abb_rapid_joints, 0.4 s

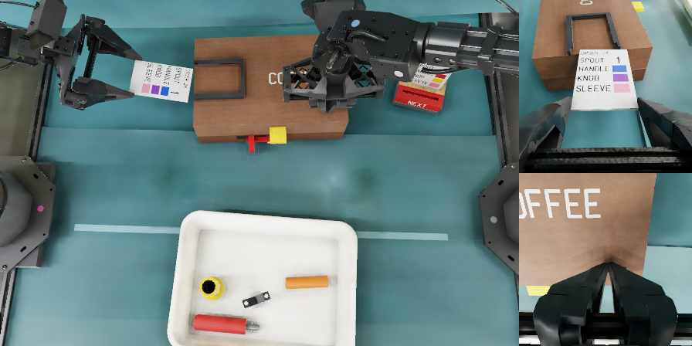R joints -26 15 10 0 64 61, 179 -104 92, 1 0 -100, 4 -100 0, 0. L joints 79 5 53 -83 68 146, 226 229 107, -8 -92 -38, -100 9 0, 63. Camera -159 -11 792, 30 3 -95, 2 -100 -2
T_ROB_R: MoveAbsJ [-25.9,14.9,10.5,0.0,63.6,60.9], vmax, fine, tool0;
T_ROB_R: g_MoveTo 0.0;
T_ROB_L: MoveAbsJ [79.0,5.5,52.7,-83.5,67.7,145.6], vmax, fine, tool0;
T_ROB_L: g_MoveTo 63.1;

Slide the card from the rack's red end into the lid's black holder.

T_ROB_R: MoveAbsJ [-25.8,15.2,10.6,-0.1,63.3,60.8], vmax, fine, tool0;
T_ROB_L: MoveAbsJ [77.8,5.8,51.9,-84.8,66.1,144.6], vmax, fine, tool0;
T_ROB_L: g_MoveTo 21.8;
